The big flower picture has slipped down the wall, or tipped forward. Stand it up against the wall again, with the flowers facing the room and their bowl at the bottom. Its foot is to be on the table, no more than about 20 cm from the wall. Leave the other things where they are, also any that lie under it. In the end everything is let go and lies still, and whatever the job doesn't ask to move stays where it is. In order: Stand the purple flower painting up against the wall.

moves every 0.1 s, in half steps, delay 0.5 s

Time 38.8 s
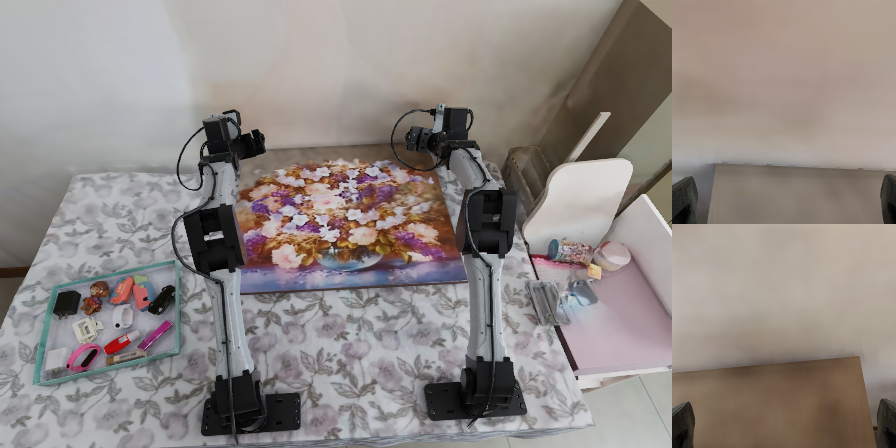C556 R559695461474557578595529510092 L429692458514548587597475498091

R515610461466500504500 L507638454455504487500
R515608459464498503500 L510638449453504487500
R515608459466498504500 L508636448455504487500
R515606459466498504500 L508636450455504489500
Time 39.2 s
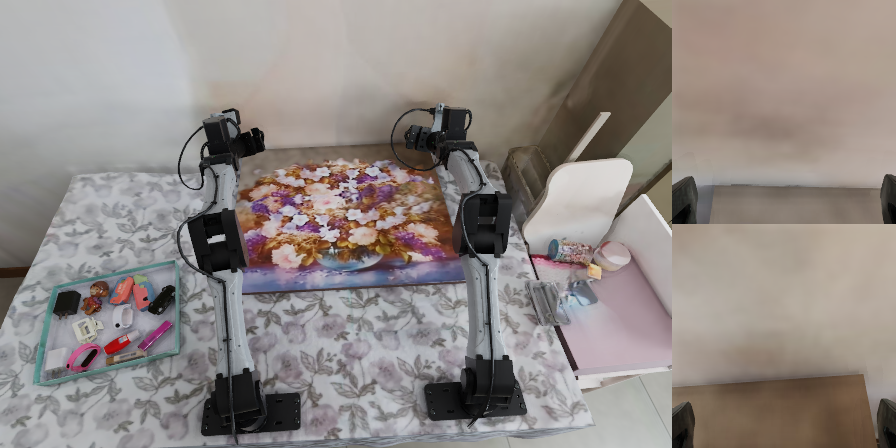C556 R559697464473555580595530511092 L428693461515545588597474497091

R515608457464500503500 L508636450455502489500
R513610463466500504500 L505626458459502489500
R506600470470500502500 L504612466465502489500
R500572478478498502500 L506584474472502492500
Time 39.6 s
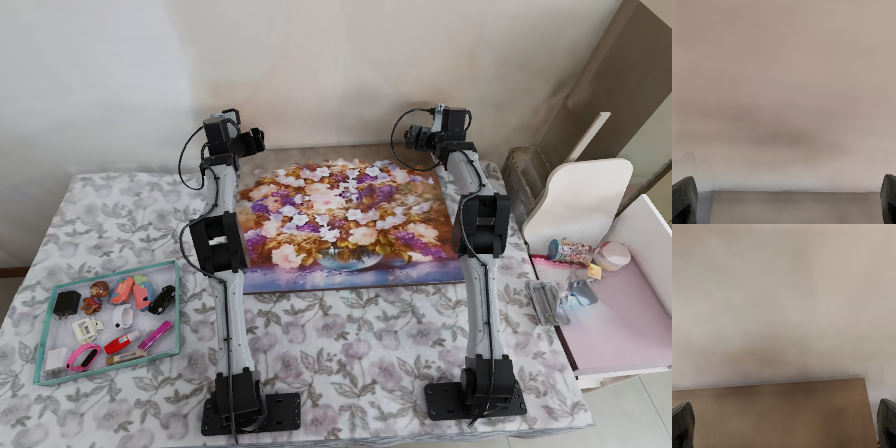C556 R559698464473554580594531511092 L428693462515544588596474497091

R495532486486498501500 L506546478480500495500
R495502490492498501500 L505518482484500497500
R495504490492500501500 L505506484488500497500
R497506490492500501500 L505506484488500497500
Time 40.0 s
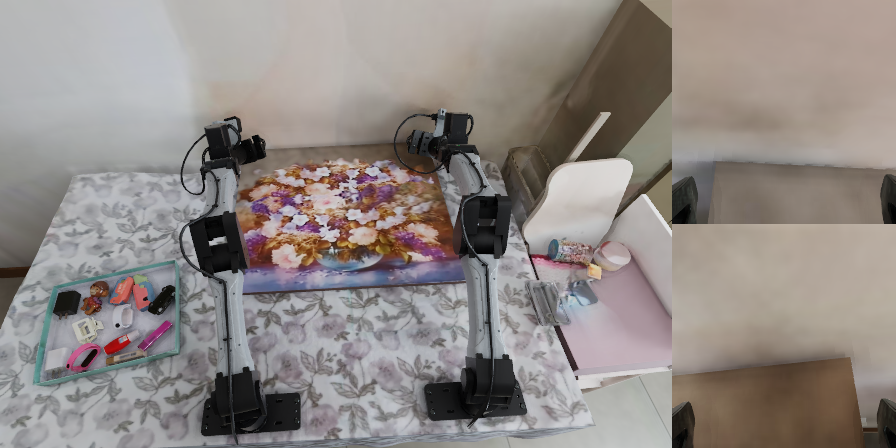C556 R561708462473561575594533508092 L428705459517552583596471499091

R497506490492500501500 L505512484486500497500
R497504492494500500500 L505512484486500497500
R496504494 L505508486490500497500
R496502496 L505512490494500498500
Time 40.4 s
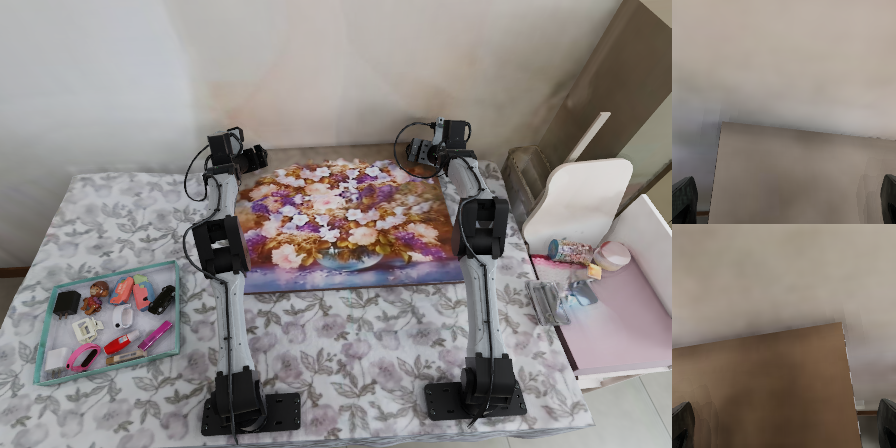C556 R561711461472563573594533507092 L428710459518555582595470500091

R496502496 L505516490494502498500
R498502496 L502500496
R500504496 L504500496
R500502496 L502498496
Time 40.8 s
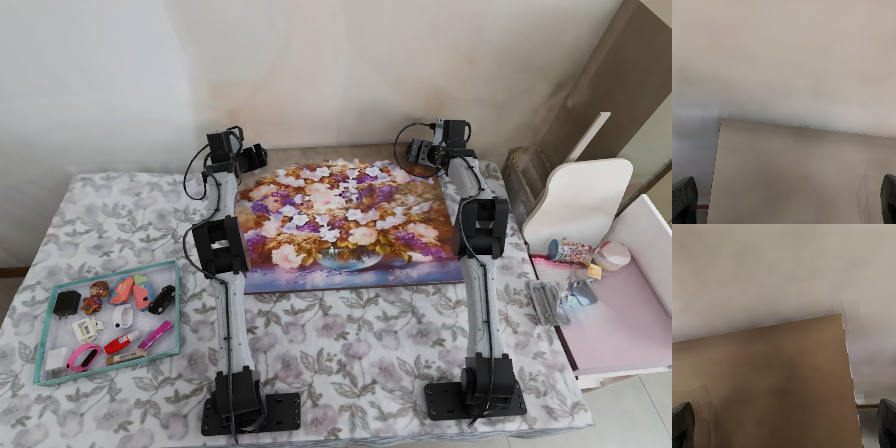C556 R561712461472564571594534506092 L428709458518557580595469501091

R500502496
R500504496
R500502496
R502502496
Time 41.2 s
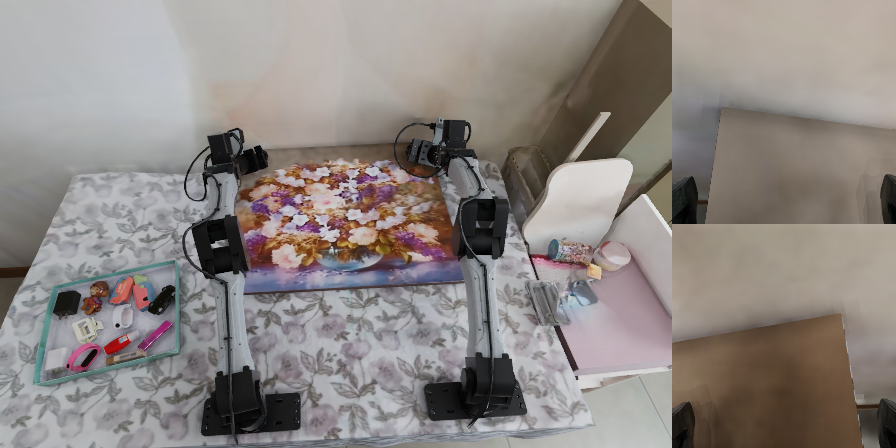C556 R561712461472564571594534506092 L429711457519559579595468501091

R502502496
R492512501498500502500 L502508502
R484520505 L504516504
R483522507 L504518506
R479524509 L507522509502498498500
R473526506500498504500 L512528507
R474528504 L512528505
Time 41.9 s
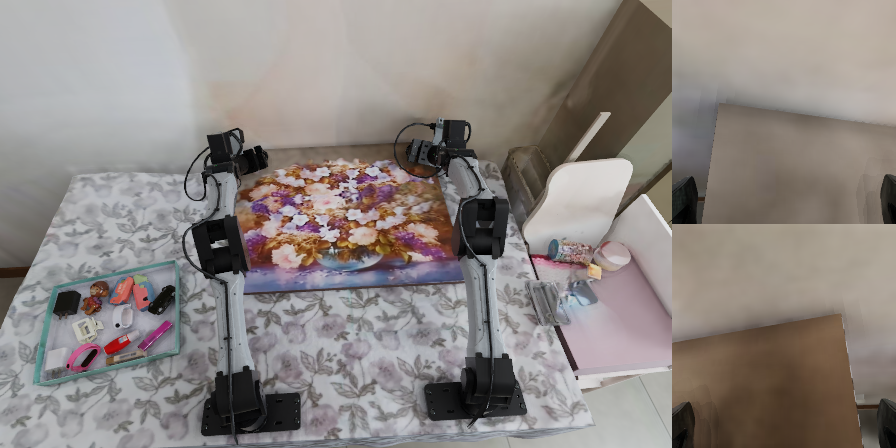C556 R561712461472564572594534506092 L429711457520559578595468501091

R470526504500496506500 L514526505502502498500
R466526504500494506500 L518526501
R466526504500494506500 L518528497496504498500
R462526501500492506500 L522526498496504496500
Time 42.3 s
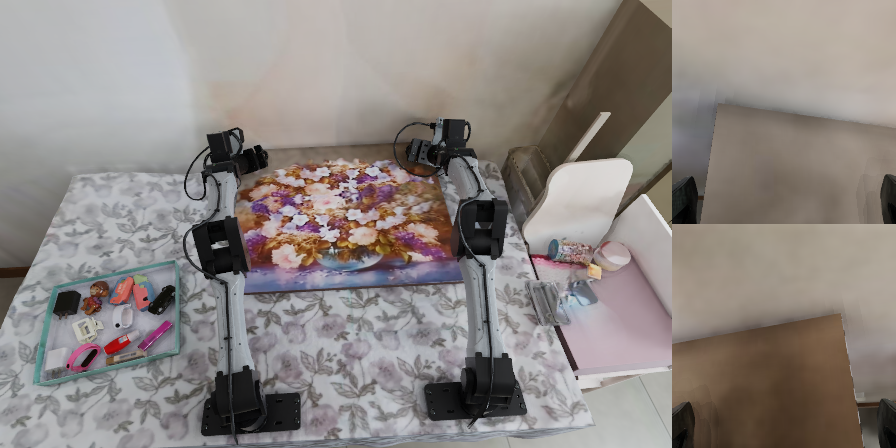C556 R561712461473565571594534505092 L429711457520559578594467501091

R462524499500492506500 L528524498496506496500
R466524500500492506500 L526526498496506496500
R470526500500492506500 L524526498496504498500
R470526500500494506500 L524526498496504498500
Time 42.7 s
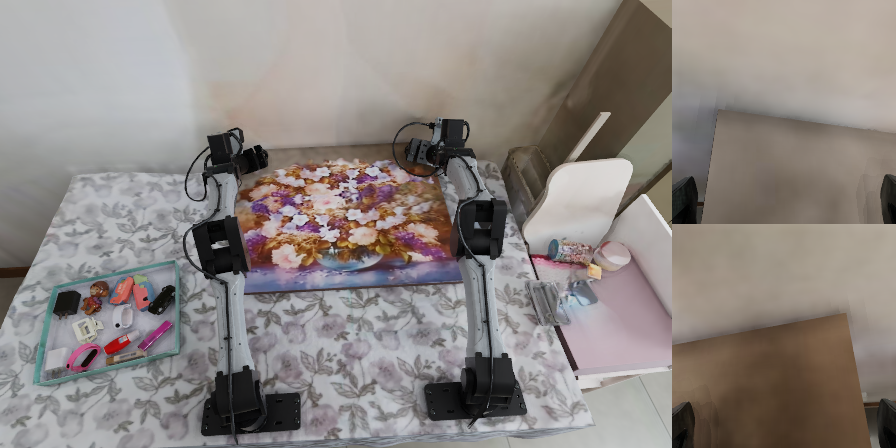C556 R560712461472565571594534505092 L429711457520557580594467501091

R470526500500494506500 L522526498496504498500
R472526500500494506500 L522526498494504498500
R472526500498492506500 L522526498496504498500
R472526498498494504500 L520526499
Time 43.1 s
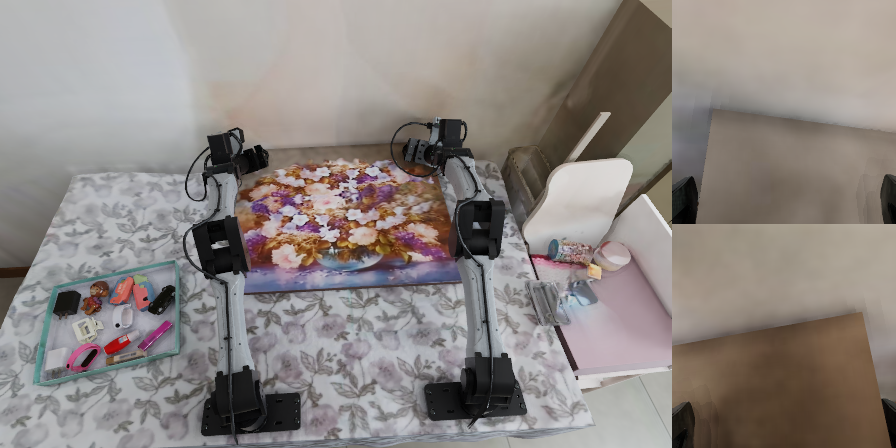C556 R559712461472564571594535506092 L429711457521557579594466500091

R472524498498494504500 L518526499
R474524494496494504500 L516524497
R476524492496494504500 L516524497
R476524492496494504500 L516524495494502498500
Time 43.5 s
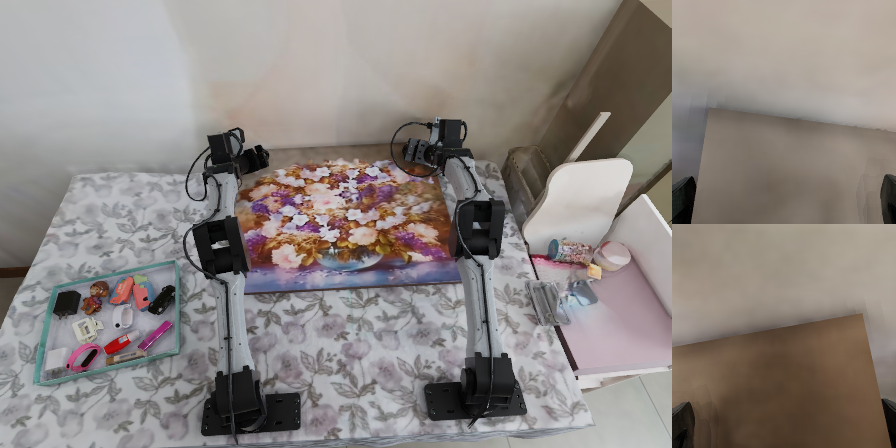C556 R559712461472564571594535506092 L430711457522558579594466499091

R476524492496494504500 L516524495494502498500
R479522490494494504500 L517524493494502498500
R479522490494494504500 L515524493494502498500
R479522490494494504500 L515524493492502497500
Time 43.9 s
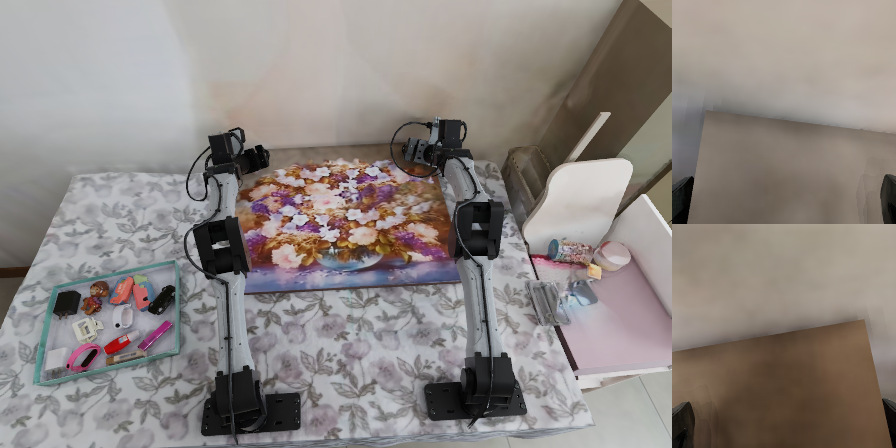C556 R558712462471563572593535507092 L430711458521556580594466499091

R479522490494494504500 L515522491490504497500
R479522490494494504500 L515522491490502497500
R479522490494494504500 L515522491490502497500
R479522488494494504500 L513522491492502497500
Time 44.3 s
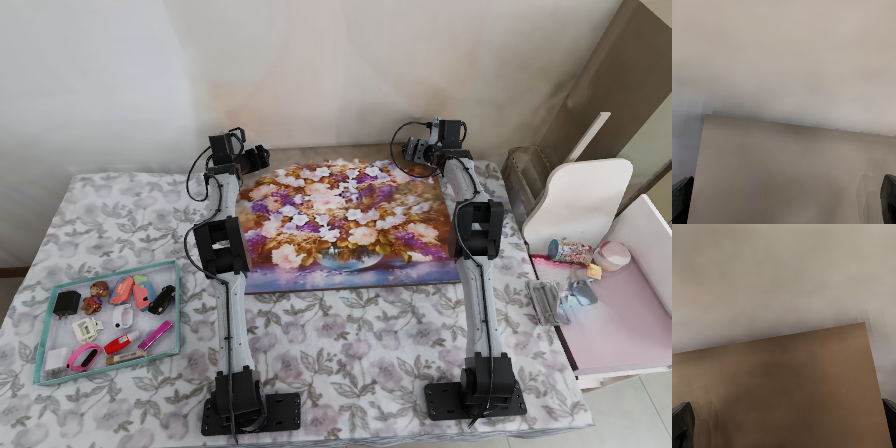C556 R558712462471562573593535507092 L430711458520555581594467499091

R479522488494494504500 L513520491492504497500
R479522488494494504500 L513520491492504497500
R479522488492494503500 L513520491492504495500
R479522486492494503500 L513518491492504497500
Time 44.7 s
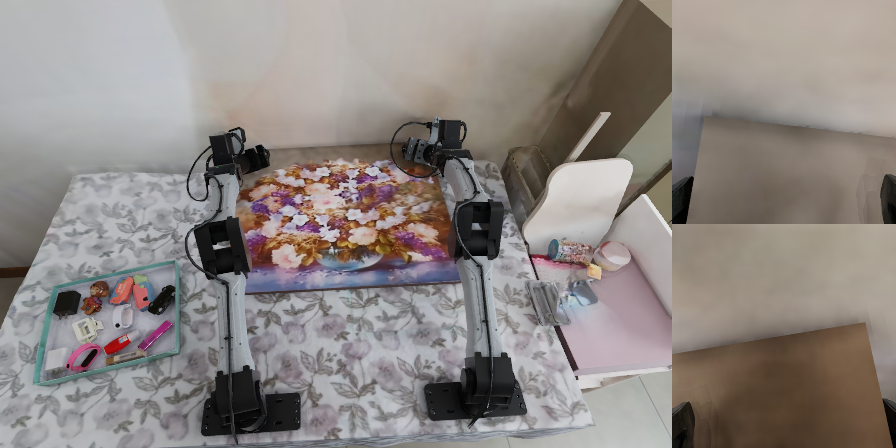C556 R558712463471562573593535507092 L430711459520556581594467499091

R479522486492494503500 L513518491492502497500
R481522487492494503500 L513518491494502498500
R481522487492494503500 L513518493494502496500
R481522487492494503500 L513518493494502496500
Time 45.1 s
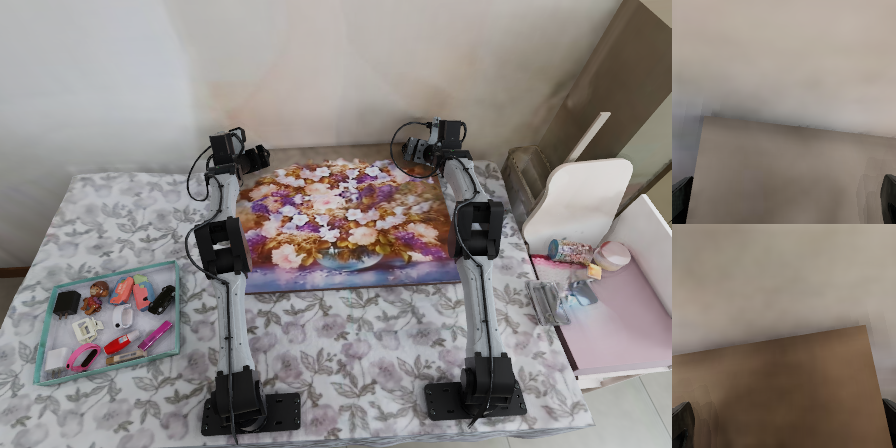C556 R558712463471562573593535507092 L430711459520556580594467499091

R481522487492494503500 L513518493492502495500
R481522487492494503500 L513518493492502495500
R481522487492494503500 L513518493492502495500
R481522487492494503500 L511518493494502496500
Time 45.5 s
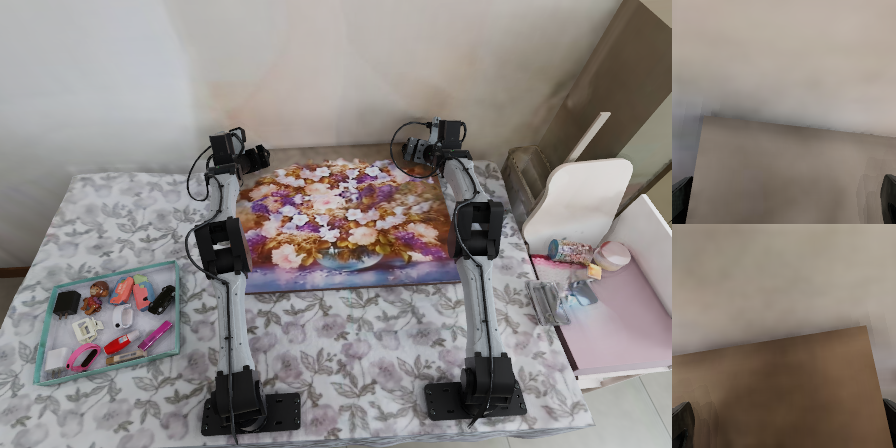C556 R558712463471561573593535507092 L430711458520556581594467499091

R481522487492494503500 L511518493494502496500
R481522487492494503500 L511518493494502496500
R471502492497494508500 L524500498499504492500
R460482497503494512500 L538482505501504488500
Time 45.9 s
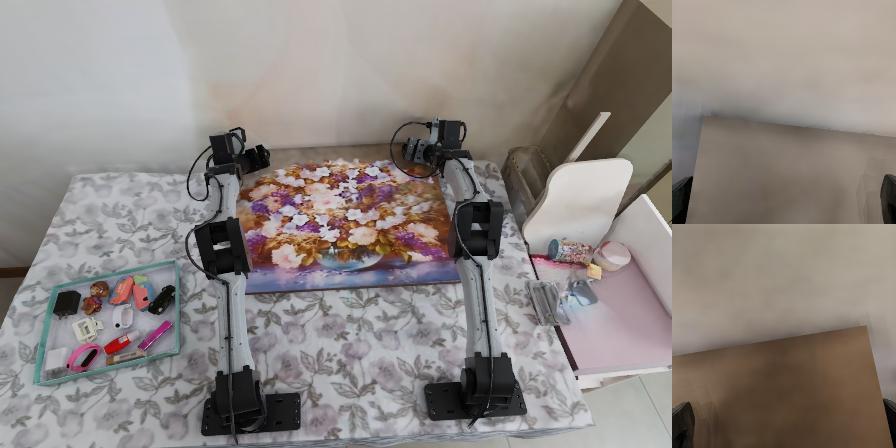C556 R558712463471561573593535507092 L430711459520556580594467499091

R460460499504492528500 L536460505506506472500
R462438499507492543500 L534436506511508459500
R466424496508488555500 L530424504514510447500
R468414494508486563500 L528412500514514439500
R472406492507484567500 L524404496517516435500
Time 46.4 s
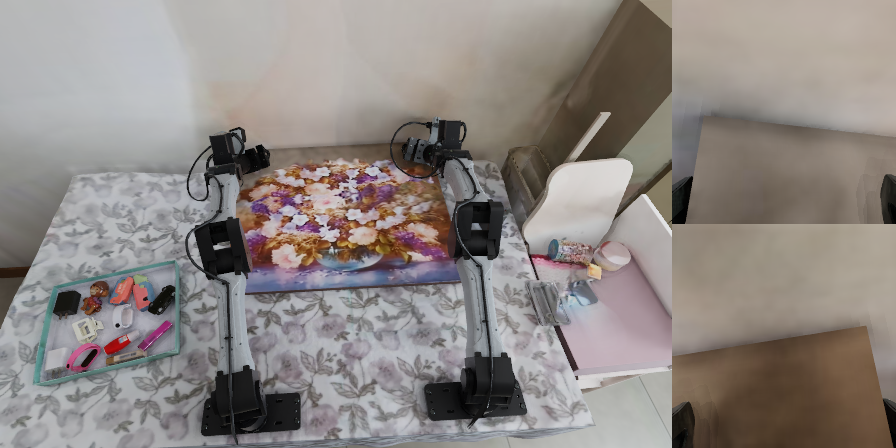C556 R558712463471561574593535508092 L430711459520556580594467499091

R477400490507484567500 L520396495517516435500
R481396489509484567500 L517392493517516435500
R487394487509484565500 L512388495519516435500
R493396489508484563500 L504390494519516437500
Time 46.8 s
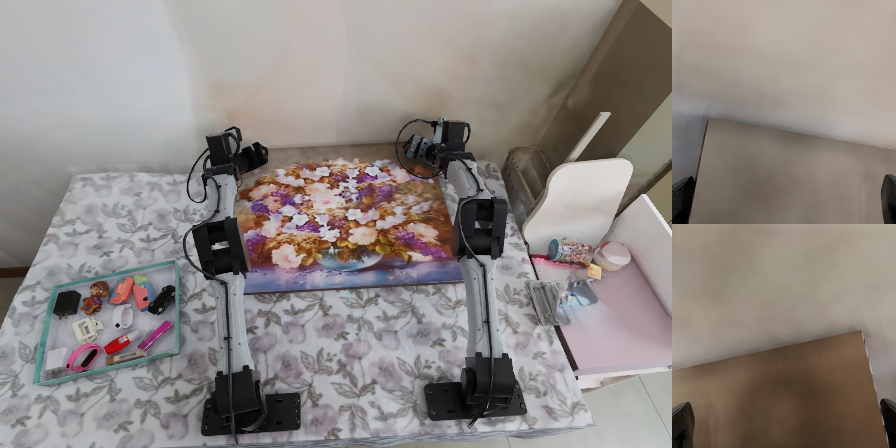C556 R559709463463554576586550507092 L429709459527551582588452501091

R497398490508486561500 L498392494520514439500
R494408494509488545500 L500398498521512457500
R494412500514490527500 L502404504526510476500
R498418502517492513500 L500410506527508492500
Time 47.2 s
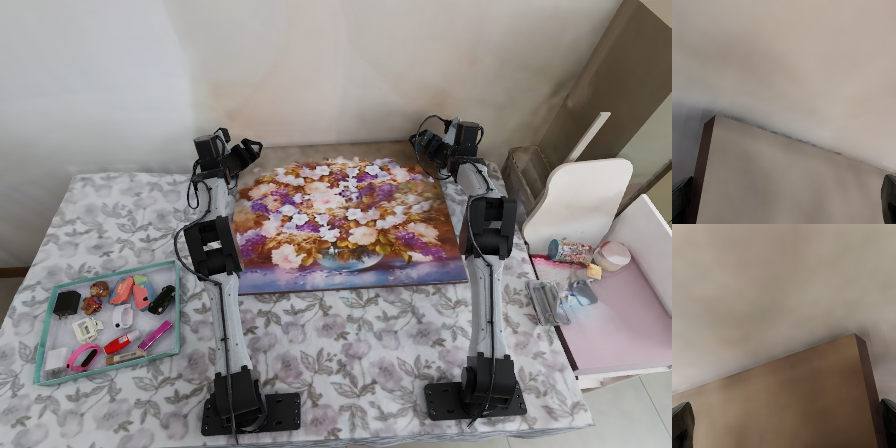C556 R561704463449539576568572509092 L427705458540539583571429499091

R498422506518494505500 L499412508528506498500
R500422506520496501500 L501412510528506502500
R499422508520496499500 L499414510528504502500
R501424508520498499500 L499414512528504504500
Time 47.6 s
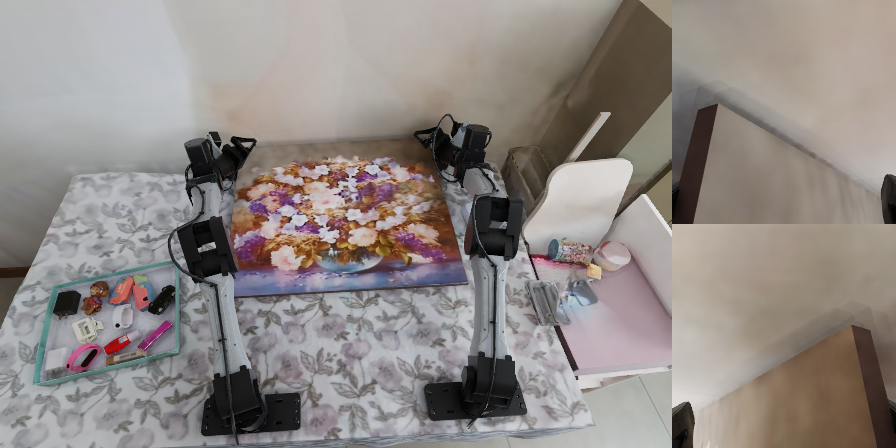C556 R561701461438528573547588507092 L427703456550529581549413500091

R501428508520498497500 L499416512530502506500
R501432508518498497500 L497418514529502508500
R501436508518500495500 L497422514527500510500
R501440508516500495500 L495428512525500510500
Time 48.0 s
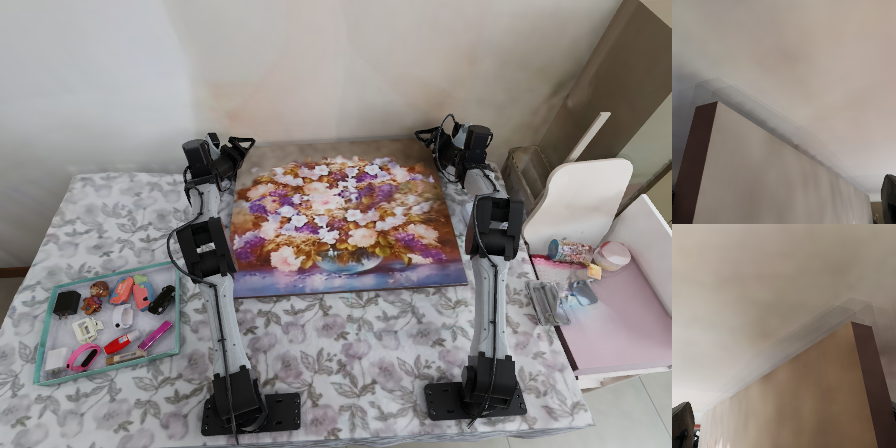C556 R561700461436526572545589507092 L428703456552527581546411500091

R501446508512502495500 L493436512521498510500
R502452506510502497500 L493442510520498507500
R504462506508502497500 L491450509516496507500
R502474504506502496500 L490462505510496507500
